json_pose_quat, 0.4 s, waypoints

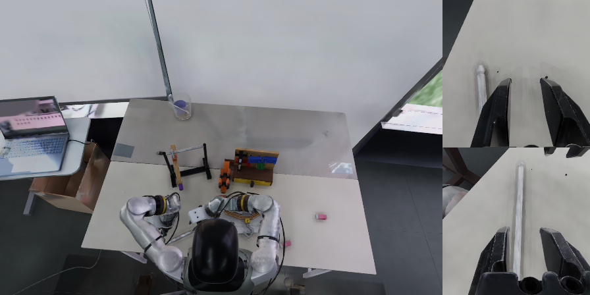R 175 106 58, -35 64 -69, 86 51 3, 25. L 160 235 43, -17 31 -94, 89 45 -1, 23. Camera -90 -17 1136, 51 2 -86, 4 -100 0
{"right": {"position": [0.175, 0.106, 0.058], "rotation": [0.336, -0.451, -0.800, -0.207], "gripper": 0.025}, "left": {"position": [0.160, 0.235, 0.043], "rotation": [0.155, -0.518, -0.837, -0.088], "gripper": 0.023}}

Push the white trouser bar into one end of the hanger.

{"right": {"position": [0.157, 0.131, 0.053], "rotation": [0.378, -0.467, -0.767, -0.225], "gripper": 0.024}, "left": {"position": [0.161, 0.235, 0.044], "gripper": 0.024}}
